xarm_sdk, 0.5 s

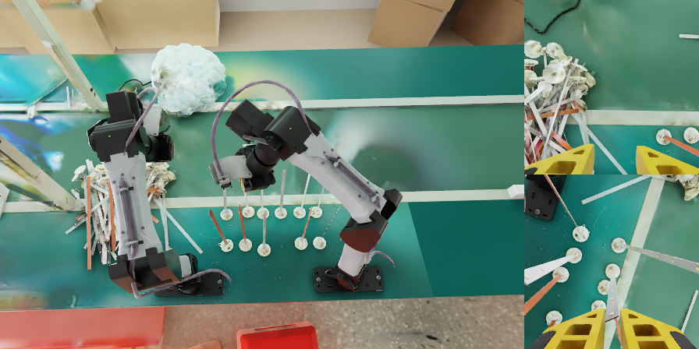R 174 57 306, 2 39 -92, 93 32 15, 9. L 273 272 302, 48 -3 -88, 0 -100 3, 26. Camera -183 17 980, 49 0 -87, -2 -100 -1
right.set_servo_cartesian([173.8, 56.7, 306.3, 170.5, -21.1, 112.6])
right.set_gripper_position(77)
left.set_servo_cartesian([272.9, 272.1, 302.2, 178.2, -28.9, 0.6])
left.set_gripper_position(232)

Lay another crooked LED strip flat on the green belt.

right.set_servo_cartesian([175.1, 57.7, 316.7, 169.1, -21.7, 113.1])
right.set_gripper_position(0)
left.set_servo_cartesian([272.9, 272.1, 302.1, 178.2, -28.8, 0.6])
left.set_gripper_position(239)
